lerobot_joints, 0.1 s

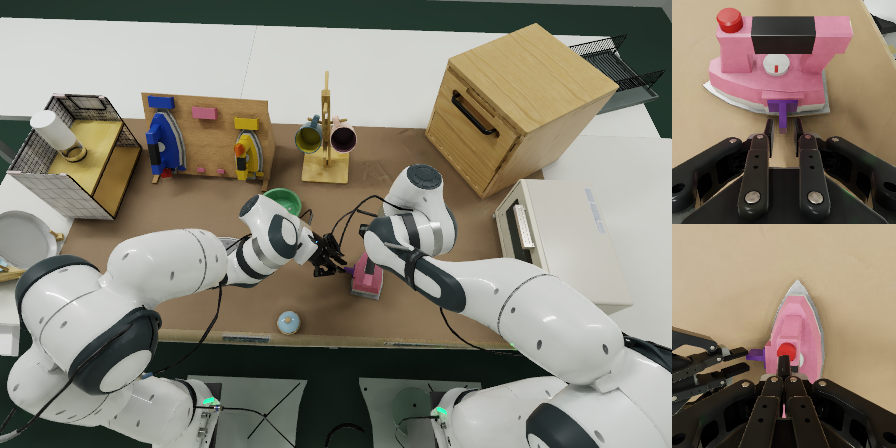R joints 15 -14 13 -139 16 130 30, 400 -125 139, 2 17 -99, -18 -97 -17, 0. L joints -20 5 -23 -136 -67 142 116, 374 -34 51, -12 -65 -75, -98 18 0, 23. Camera -28 -24 1046, 48 1 -88, 3 -100 1
{"right_j1.pos": 15.0, "right_j2.pos": -14.3, "right_j3.pos": 12.9, "right_j4.pos": -139.4, "right_j5.pos": 15.5, "right_j6.pos": 129.8, "right_j7.pos": 29.9, "right_grip.pos": 0, "left_j1.pos": -20.1, "left_j2.pos": 4.9, "left_j3.pos": -22.6, "left_j4.pos": -136.1, "left_j5.pos": -66.6, "left_j6.pos": 142.2, "left_j7.pos": 115.6, "left_grip.pos": 26}

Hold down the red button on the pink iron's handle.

{"right_j1.pos": 15.0, "right_j2.pos": -13.0, "right_j3.pos": 13.1, "right_j4.pos": -140.2, "right_j5.pos": 15.7, "right_j6.pos": 132.1, "right_j7.pos": 29.6, "right_grip.pos": 1, "left_j1.pos": -20.6, "left_j2.pos": 8.1, "left_j3.pos": -23.9, "left_j4.pos": -134.7, "left_j5.pos": -68.2, "left_j6.pos": 144.9, "left_j7.pos": 116.9, "left_grip.pos": 27}
